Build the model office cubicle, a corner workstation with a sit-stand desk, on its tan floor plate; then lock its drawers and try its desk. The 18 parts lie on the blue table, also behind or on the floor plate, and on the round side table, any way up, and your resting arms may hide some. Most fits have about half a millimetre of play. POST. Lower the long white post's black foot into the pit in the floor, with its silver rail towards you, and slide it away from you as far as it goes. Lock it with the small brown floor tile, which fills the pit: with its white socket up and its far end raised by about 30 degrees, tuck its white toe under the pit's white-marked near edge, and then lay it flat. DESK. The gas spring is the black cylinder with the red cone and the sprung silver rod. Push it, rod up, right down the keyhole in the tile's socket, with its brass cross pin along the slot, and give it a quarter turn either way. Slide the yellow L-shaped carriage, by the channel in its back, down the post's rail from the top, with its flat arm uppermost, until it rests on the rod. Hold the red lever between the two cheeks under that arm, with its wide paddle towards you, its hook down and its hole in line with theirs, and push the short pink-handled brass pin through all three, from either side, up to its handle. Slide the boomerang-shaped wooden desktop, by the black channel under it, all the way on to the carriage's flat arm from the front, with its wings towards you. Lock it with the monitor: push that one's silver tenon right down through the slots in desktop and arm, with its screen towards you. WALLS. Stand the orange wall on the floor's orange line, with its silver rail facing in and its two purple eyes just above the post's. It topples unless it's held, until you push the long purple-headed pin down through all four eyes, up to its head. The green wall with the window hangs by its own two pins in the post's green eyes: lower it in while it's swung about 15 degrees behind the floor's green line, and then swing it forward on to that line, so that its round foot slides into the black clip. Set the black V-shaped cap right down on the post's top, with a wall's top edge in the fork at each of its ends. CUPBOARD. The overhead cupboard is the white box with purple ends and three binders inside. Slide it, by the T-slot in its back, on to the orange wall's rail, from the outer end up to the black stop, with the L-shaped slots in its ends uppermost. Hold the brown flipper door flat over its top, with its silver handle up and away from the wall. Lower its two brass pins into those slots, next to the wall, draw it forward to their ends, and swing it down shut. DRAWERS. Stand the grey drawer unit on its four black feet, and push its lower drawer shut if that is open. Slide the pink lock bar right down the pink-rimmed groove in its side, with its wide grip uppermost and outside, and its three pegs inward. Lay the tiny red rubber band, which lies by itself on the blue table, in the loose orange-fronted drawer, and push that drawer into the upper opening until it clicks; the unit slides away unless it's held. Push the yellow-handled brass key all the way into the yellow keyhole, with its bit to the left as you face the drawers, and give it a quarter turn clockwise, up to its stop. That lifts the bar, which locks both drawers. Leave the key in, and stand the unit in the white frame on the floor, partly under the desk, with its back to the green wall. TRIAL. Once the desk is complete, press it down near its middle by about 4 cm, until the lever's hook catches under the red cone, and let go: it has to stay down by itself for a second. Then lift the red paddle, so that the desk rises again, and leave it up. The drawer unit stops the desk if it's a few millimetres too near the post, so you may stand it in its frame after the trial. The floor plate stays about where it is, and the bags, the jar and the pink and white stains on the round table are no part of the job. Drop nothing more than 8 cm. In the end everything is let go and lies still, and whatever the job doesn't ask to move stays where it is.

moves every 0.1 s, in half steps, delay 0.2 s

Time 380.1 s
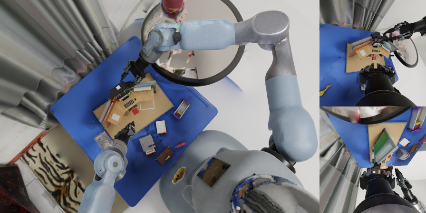C581 R463772316444571458559499419044e591691339 L469782278517582555579456542016e439693152

R531462506504498498500 L452462548503506501500
R543482484506494495514 L452460544501506502500
R555498466512490492514 L454456543500508500500
R556506454511490491510 L451456542500506500500e491458542
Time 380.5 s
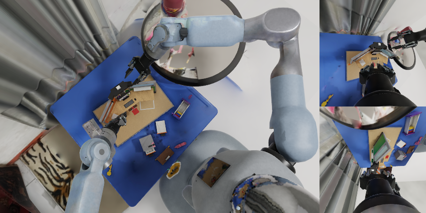C581 R469767318445573459560501420046e597688340 L461775287520582554581455537016e437690159

R553512458510492493500 L446454531498504501500e493430538
R555520462510492493500 L442450518497506503500
R556524463509492491500 L440450514497504503500
R554524464508492494500 L446450492495500504500e514380526
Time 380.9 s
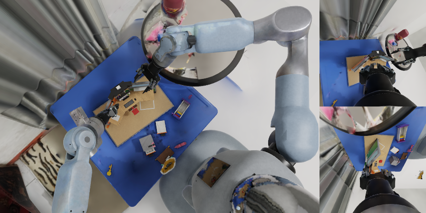C581 R480770311452580463564503424057e603685339 L454766294525582552583454532016e435680167

R556530468508492494500 L451450470494500507500e523384507
R554532469507494492500 L453450464496498506500
R552534470506494493500 L472458453497496503500
R553538471506492493500 L487464442497494503500e524448452
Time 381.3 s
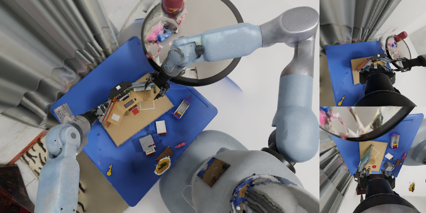C581 R491777305458585467568505427057e608684339 L445756292524583550584456532016e438659171

R554540473506494493500 L498468437498494501500e523456445
R552538474506494493500 L505470438501492502500
R555542475506494493500 L510474436503492501500
R551542477506494493500 L517476437502494499500
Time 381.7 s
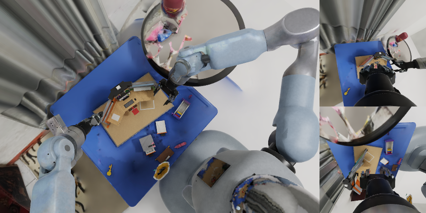C581 R502785300464588469572505430057e611685338 L443749281520584550583458536016e443649162

R552544478506494493500 L522478437502492499500e532480430
R551544481506494493500 L525480436502492499500e537482428
R552544483506496493500 L525482436502492499500
R551544487506496493500 L526484437504492500500
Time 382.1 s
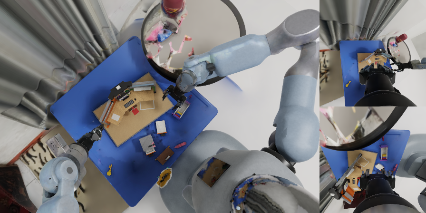C581 R512794297470591472575505434057e614687337 L445745268517584552581458541016e448648146

R552544489505494491500 L531484442504494500500e539524416
R547540492505494491500 L531486448504494498500e538520430
R528526494503496497500 L519488465
R521520502503498497500 L511494486
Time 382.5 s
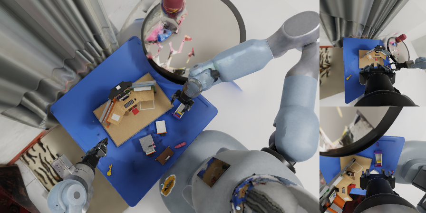C581 R521803295475594475577504436057e616688337 L450742257515583554579457544016e454651131

R520518511504496494500e483482506 L504498498e511468506
R519518513504496494500e478478506 Le511452515
R513512514505498496500 L497502497
R509508511503498497500
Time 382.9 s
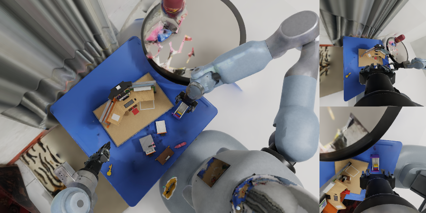C581 R528809295480595477579502439057e614687337 L452741253514582556578456545016e458650127

R506506508 Le512458517
R506504508501498497500 Le517446523
R507506506e480480505 L496500495
R503506507504498498500e477478506 L497502497
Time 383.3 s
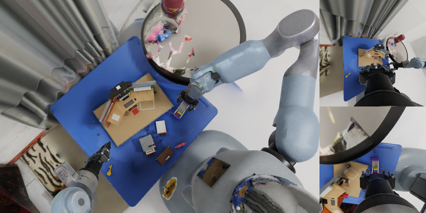C581 R530811297483596479580501440057e612686338 L453741253515582556578456545016e459644130

R507504510 Le514460522
R503500505 Le518448529
L496500495
R496496502e490492502
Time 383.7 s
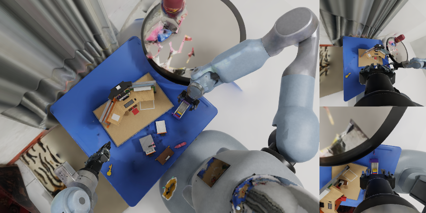C581 R532813298485597480581501441057e609684338 L453741253515582556578456545016e461638133

R496496502e490492502
hold
hold
hold
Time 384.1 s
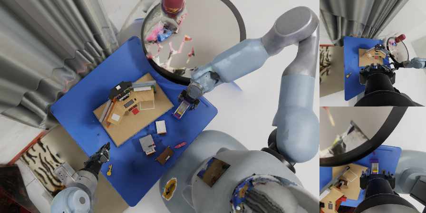C581 R532813299484597480581501441057e609683338 L452741253514582555578456545016e462634135

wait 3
R496516495499500498500
R491530491
R492532493
R496526495
R497522497e475504503
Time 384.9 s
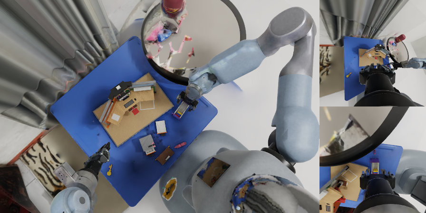C581 R530816297485597480581500441057e605684339 L452741253514582555578456545016e462634135

R499520498e475500503
R501516502
R499514503
R500510500
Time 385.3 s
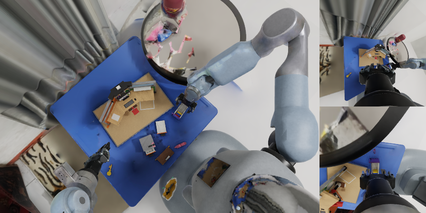C581 R529820296485597480581500441057e601685339 L452741253514582555578456545016e462634135

R502510499
R499512498
R499512498
R499508498499500498460
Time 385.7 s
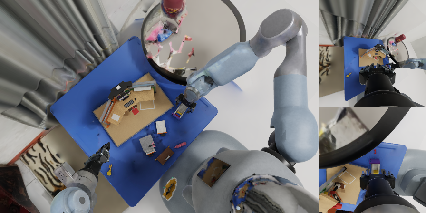C581 R529822296485597480581500441057e600686339 L452741253514582555578456545016e462634135

R500504500499500498460
R501502502500500500460
R501500502500500500461
R501500502500500500461
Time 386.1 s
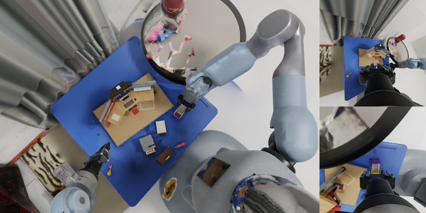C581 R529823296486597480581500441040e599687340 L452741253514582555578456545016e462634135

R501502502500500500461
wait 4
L475476483
L447452467
L424436464503496501500e538470482
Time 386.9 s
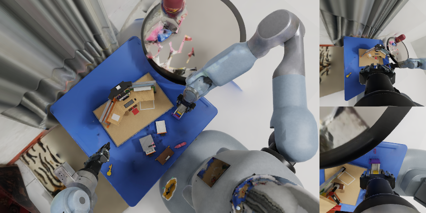C581 R529823296486597479581500441040e599687340 L452741253514582555578456545016e462634135

L423434463e553424524
L419438458498498501500
L419442458
L417444463
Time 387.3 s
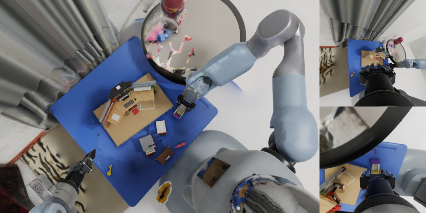C581 R529823296486597479581500441040e599687339 L440728245516581556577454544016e471626134

L417444463498496501500
L414446476
L413448487
L449476508
